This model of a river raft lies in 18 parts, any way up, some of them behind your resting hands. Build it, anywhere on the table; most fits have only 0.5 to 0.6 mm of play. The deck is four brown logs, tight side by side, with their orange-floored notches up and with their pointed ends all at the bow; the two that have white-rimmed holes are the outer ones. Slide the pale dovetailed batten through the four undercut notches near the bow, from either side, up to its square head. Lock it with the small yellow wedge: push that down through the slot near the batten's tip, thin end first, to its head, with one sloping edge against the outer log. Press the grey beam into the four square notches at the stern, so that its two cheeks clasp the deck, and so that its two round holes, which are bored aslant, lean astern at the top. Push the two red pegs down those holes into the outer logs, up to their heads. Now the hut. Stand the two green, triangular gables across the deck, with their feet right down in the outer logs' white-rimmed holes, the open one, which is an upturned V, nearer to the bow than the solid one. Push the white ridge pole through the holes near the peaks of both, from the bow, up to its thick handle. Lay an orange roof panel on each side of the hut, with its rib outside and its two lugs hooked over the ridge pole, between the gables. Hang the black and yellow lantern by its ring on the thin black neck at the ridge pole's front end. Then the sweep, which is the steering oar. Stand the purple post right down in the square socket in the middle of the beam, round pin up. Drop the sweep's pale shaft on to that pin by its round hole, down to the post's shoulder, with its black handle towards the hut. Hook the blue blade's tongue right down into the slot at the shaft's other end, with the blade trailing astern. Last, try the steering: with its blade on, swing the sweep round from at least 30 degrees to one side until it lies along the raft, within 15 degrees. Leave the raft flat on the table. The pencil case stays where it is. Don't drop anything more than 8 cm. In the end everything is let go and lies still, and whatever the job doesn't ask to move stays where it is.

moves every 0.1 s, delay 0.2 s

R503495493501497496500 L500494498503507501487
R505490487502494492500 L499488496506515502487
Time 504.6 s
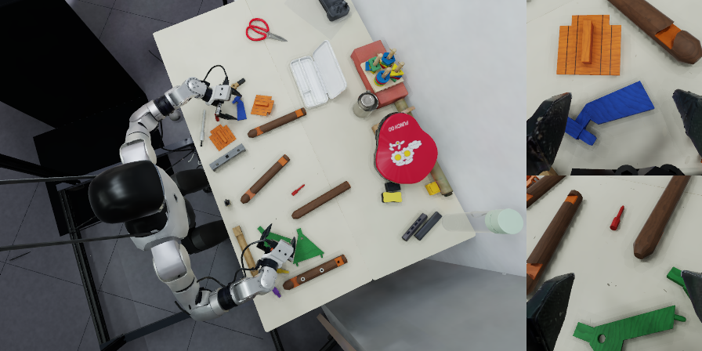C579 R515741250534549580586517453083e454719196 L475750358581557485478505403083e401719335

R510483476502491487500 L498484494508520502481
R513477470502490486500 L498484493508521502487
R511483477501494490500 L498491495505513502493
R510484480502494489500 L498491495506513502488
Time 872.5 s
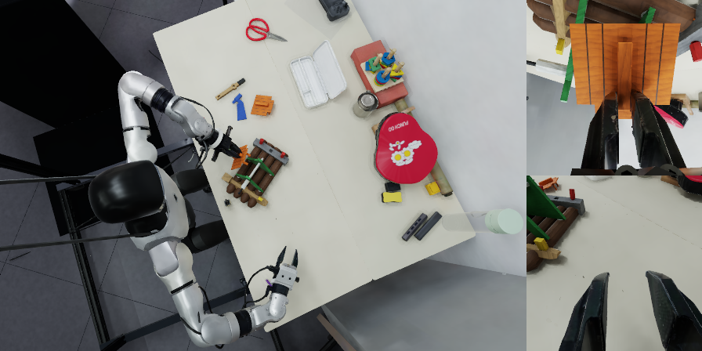C579 R520731237529537589595498470029e465689190 L478730308564572471532509594009e411682344

L507499495505515495491
L510497496504509495491
L509501497502505497491
L508502497501505498491
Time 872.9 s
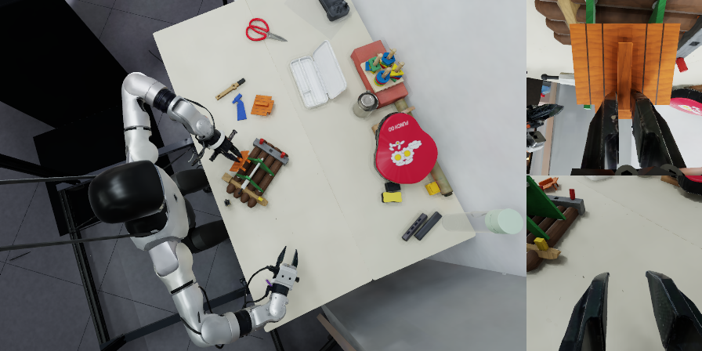C579 R520731237529537589595498470029e465689190 L479731305560571463551503586009e413684344

L508503497501504498491
L505502498
L503502499
hold
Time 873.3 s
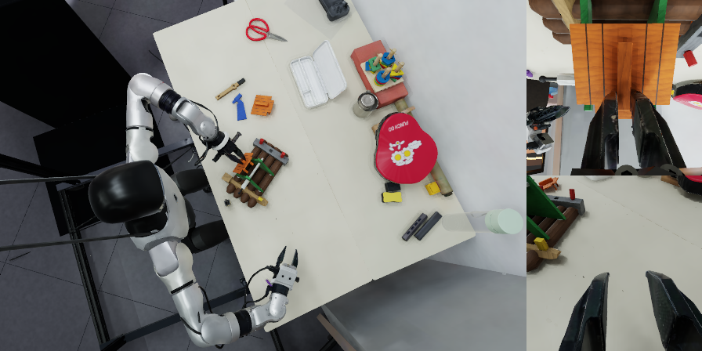C579 R520731237529537589595498470029e465689190 L482732304560570460555500583009e415686345

hold
hold
hold
L500500499
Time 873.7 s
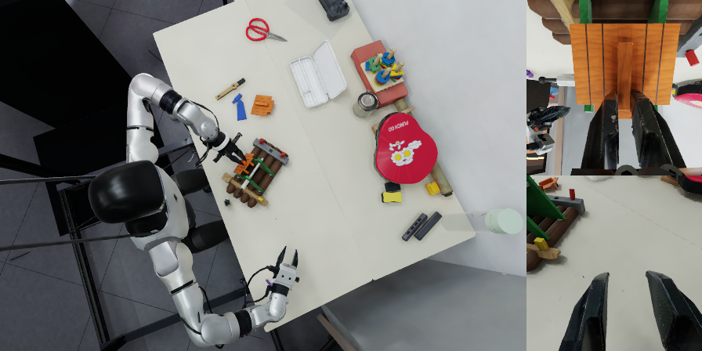C579 R520731237529537589595498470029e465689190 L482732303560570460555500583009e416686345

L499500498501501501491
L501501497
L503503495
L505504495
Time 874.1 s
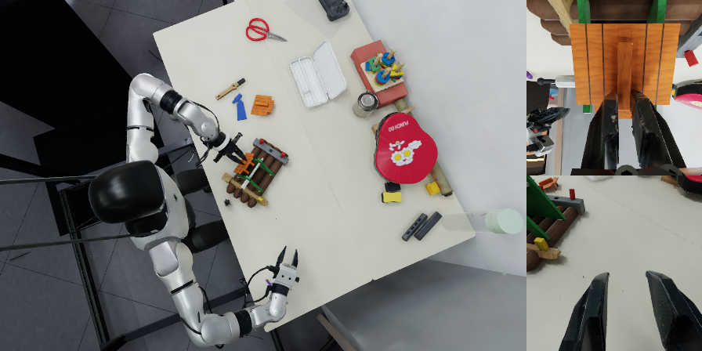C579 R520731237529537589595498470029e465689190 L482732303559570461556499583009e417686345

L506504496
L506504497
L506504497
L504503498
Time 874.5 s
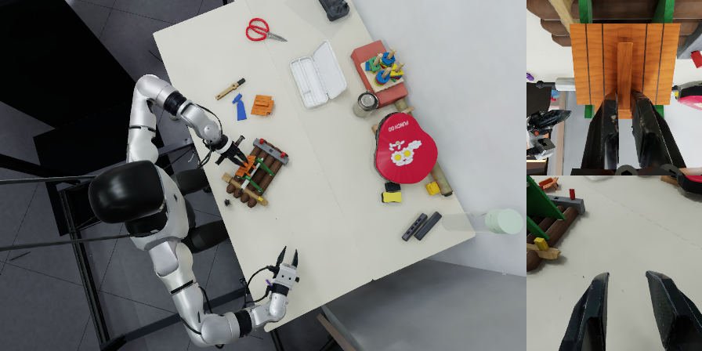C579 R520731237529537589595498470029e465689190 L484734301559571460556500583009e419688345

L503503499
L503503499
L502504499
L501505500
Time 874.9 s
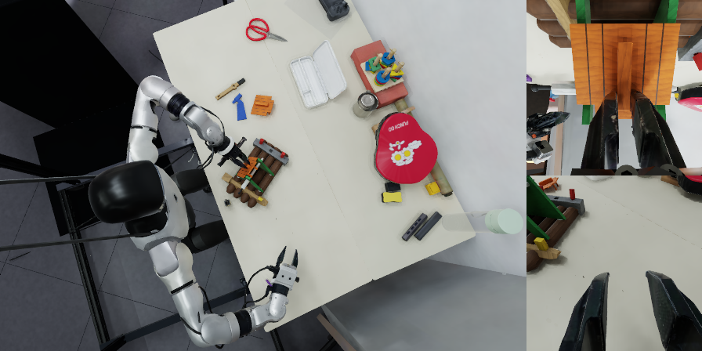C579 R520731237529537589595498470029e465689190 L485735301559571461556500583009e421689345

L500503500
hold
hold
hold
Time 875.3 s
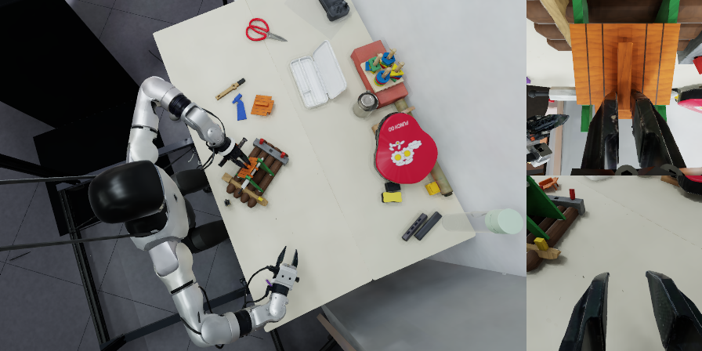C579 R520731237529537589595498470029e465689190 L485736301559571461556500583009e421690344

L500500499499500500514
L500500499499500500506
hold
hold
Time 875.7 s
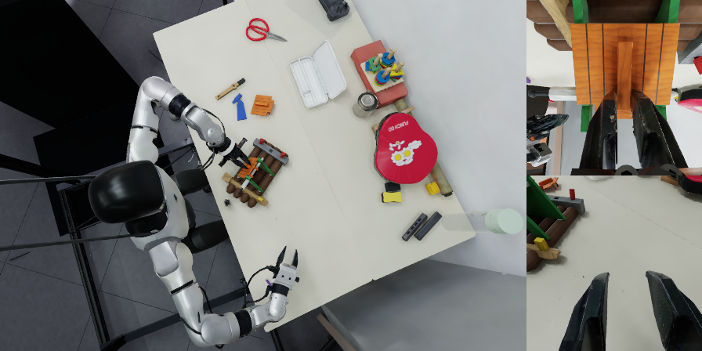C579 R520731237529537589595498470029e465689190 L485736301559571461556500583017e421690344

hold
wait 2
L499495501
L498490501
L498482502
